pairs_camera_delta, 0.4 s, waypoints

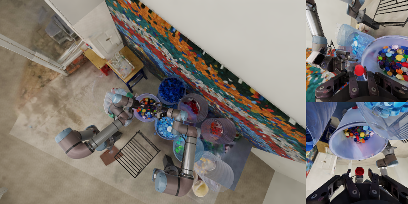R -19 56 1219, -85 -17 49, -24 97 -8, 61. L -42 50 1219, 79 25 56, -56 -6 83, 34. Camera 1569, 0 -9 -100

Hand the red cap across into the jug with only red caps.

R: position x=-8 y=-1 z=+6 rotation rx=-0.2 ry=+0.0 rz=+0.0 grip=-1 | L: position x=+0 y=+0 z=+0 grip=-33
